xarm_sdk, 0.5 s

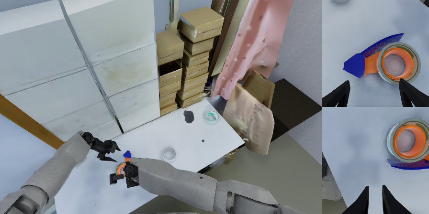R 324 203 147, 1 18 -98, 97 23 5, 17. L 449 305 126, -16 -62 -77, -97 25 0, 62. Base. Camera 160 62 1031, 57 -1 -82, 0 -100 1
right.set_servo_cartesian([323.6, 202.6, 146.8, 177.2, -10.2, 103.7])
right.set_gripper_position(159)
left.set_servo_cartesian([448.8, 305.4, 126.1, -179.7, -40.0, -104.5])
left.set_gripper_position(583)
base.move(0.0, 0.0, 0.0)

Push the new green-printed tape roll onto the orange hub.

right.set_servo_cartesian([322.1, 200.3, 145.8, 177.3, -10.1, 103.6])
right.set_gripper_position(155)
left.set_servo_cartesian([447.1, 307.4, 126.1, -179.9, -40.0, -104.4])
left.set_gripper_position(590)
base.move(-0.1, -0.1, 0.0)
